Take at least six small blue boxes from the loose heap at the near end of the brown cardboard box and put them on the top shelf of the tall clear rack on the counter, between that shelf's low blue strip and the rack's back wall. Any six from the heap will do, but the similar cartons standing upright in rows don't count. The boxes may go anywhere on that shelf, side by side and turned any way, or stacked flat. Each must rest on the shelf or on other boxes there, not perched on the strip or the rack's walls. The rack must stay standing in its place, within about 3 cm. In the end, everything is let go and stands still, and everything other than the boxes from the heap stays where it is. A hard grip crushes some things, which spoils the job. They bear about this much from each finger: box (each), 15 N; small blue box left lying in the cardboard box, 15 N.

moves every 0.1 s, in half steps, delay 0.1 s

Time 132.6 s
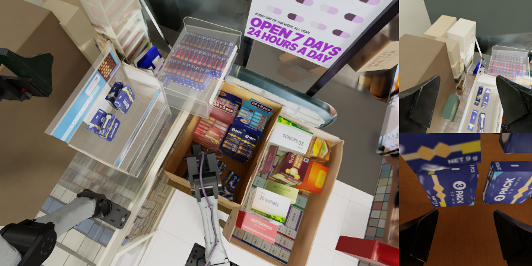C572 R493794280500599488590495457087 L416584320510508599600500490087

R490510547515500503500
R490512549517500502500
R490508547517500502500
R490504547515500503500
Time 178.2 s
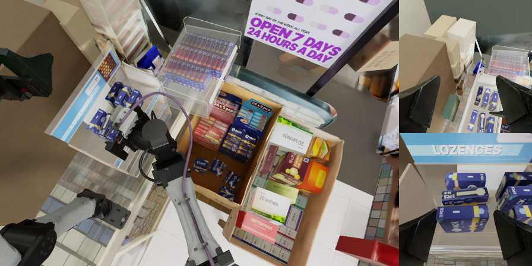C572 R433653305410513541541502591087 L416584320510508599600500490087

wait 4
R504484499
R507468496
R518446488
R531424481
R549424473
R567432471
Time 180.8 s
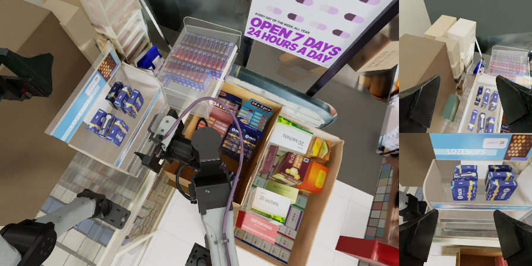C572 R460636294409511540540500592087 L416584320510508599600500490087

R514514491
R510514492
R507514492
R507514492
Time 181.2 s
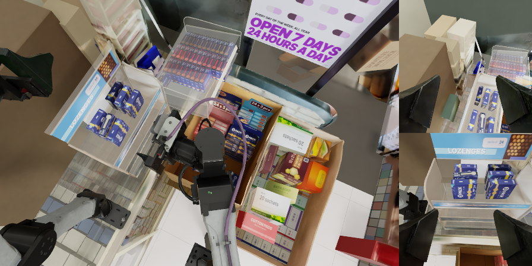C572 R461636293409511540540500592087 L416584320510508599600500490087

R507514492
R507514492
R505510495
R503506497
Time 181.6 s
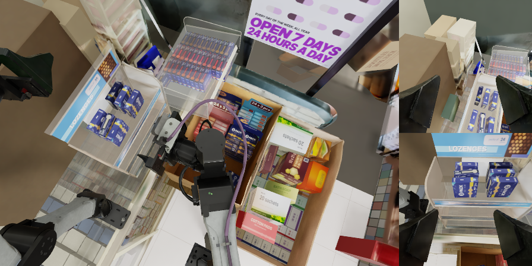C572 R462637292409512540540501592087 L416584320510508599600500490087

R502504500
hold
hold
hold
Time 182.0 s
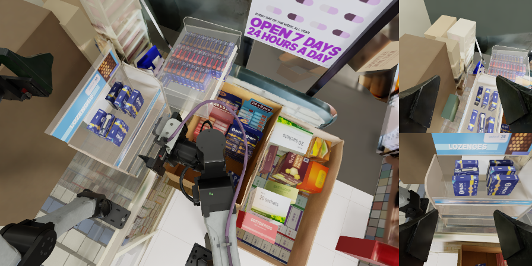C572 R462637292409512540540502592087 L416584320510508599600500490087

hold
hold
hold
hold
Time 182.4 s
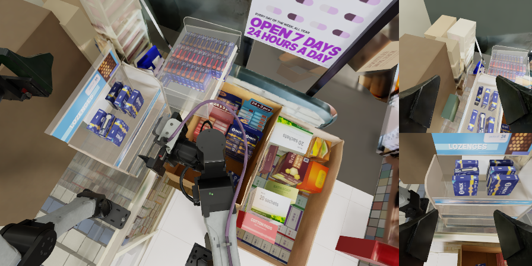C572 R462637292409512540540502592087 L416584320510508599600500490087

hold
hold
hold
hold
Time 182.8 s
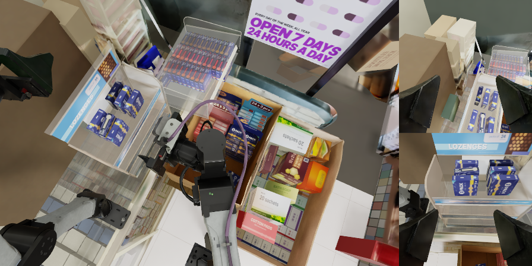C572 R462637292409512540540502592087 L416584320510508599600500490087

hold
hold
hold
hold
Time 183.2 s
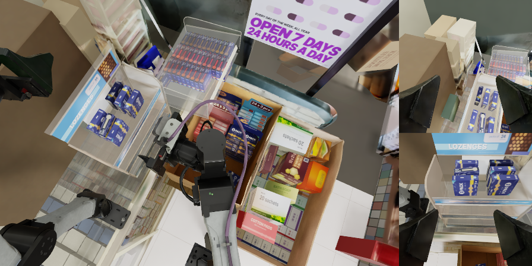C572 R462637292409512540540502592087 L416584320510508599600500490087

done
